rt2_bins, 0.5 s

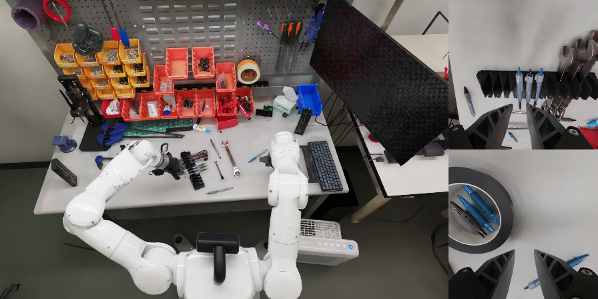R 548 -230 57, 20 2 -98, -4 100 2, 23. L 472 205 93, 23 -44 -87, 89 47 0, 16. Camera -103 -26 1216, 53 3 -85, 6 -100 0

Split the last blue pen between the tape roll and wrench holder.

0 150 164 127 124 128 53 183 128 128 128 129 128 128 210
